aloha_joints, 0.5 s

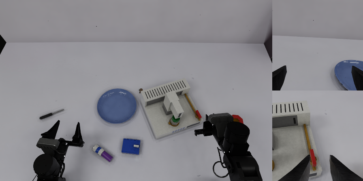R joints 2 39 38 -28 -2 -6, 270 -288 168, 87 7 -50, 12 -99 7, 27. L joints -2 1 0 1 4 -5, 240 282 133, 99 -11 0, -11 -99 9, 88. Camera -45 -5 877, 52 2 -85, 2 -100 -1
[-0.041, 0.016, 0.000, 0.011, 0.074, -0.086, 1.00, 0.031, 0.686, 0.655, -0.486, -0.027, -0.104, 0.30]

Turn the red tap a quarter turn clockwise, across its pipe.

[-0.041, 0.016, 0.000, 0.011, 0.074, -0.086, 1.00, 0.059, 1.442, 1.376, -1.187, 0.000, -0.218, 0.29]
